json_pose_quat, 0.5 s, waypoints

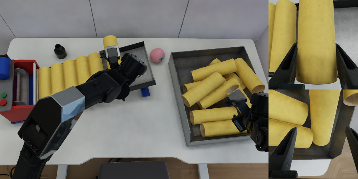R 287 -407 132, 61 -27 -74, 32 -77 55, 75. L 438 50 179, 77 11 -63, 18 -98 5, 54. Camera -7 3 863, 47 -2 -88, -2 -100 1
{"right": {"position": [0.287, -0.407, 0.132], "rotation": [0.228, 0.900, 0.248, 0.278], "gripper": 0.075}, "left": {"position": [0.438, 0.050, 0.179], "rotation": [0.018, -0.897, -0.093, -0.433], "gripper": 0.054}}

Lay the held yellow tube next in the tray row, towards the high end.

{"right": {"position": [0.284, -0.413, 0.130], "rotation": [0.235, 0.899, 0.243, 0.278], "gripper": 0.076}, "left": {"position": [0.440, 0.054, 0.178], "rotation": [0.023, -0.900, -0.089, -0.427], "gripper": 0.041}}
